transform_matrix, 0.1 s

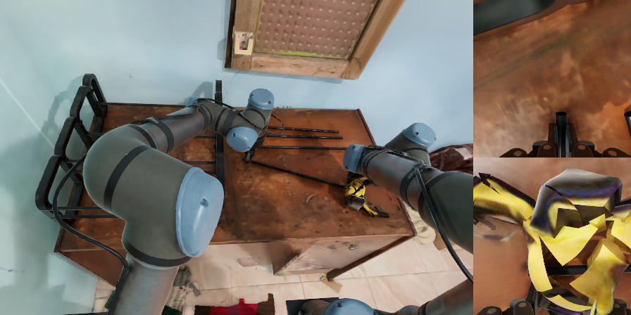R 444 -547 41, 5 11 -99, 31 94 12, 50. L 564 -159 17, 0 1 -100, 95 -32 0, 10. Camera 4 8 856, 56 -12 -82, -7 -99 10
right matrix: -0.950 0.309 0.047 0.444 0.313 0.943 0.112 -0.547 -0.010 0.121 -0.993 0.041; gripper: 0.050
left matrix: 0.318 0.948 0.001 0.564 0.948 -0.318 0.006 -0.159 0.006 -0.001 -1.000 0.017; gripper: 0.010

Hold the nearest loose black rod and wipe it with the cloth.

right matrix: -0.950 0.310 0.042 0.447 0.312 0.943 0.113 -0.534 -0.005 0.120 -0.993 0.040; gripper: 0.012
left gripper: 0.000
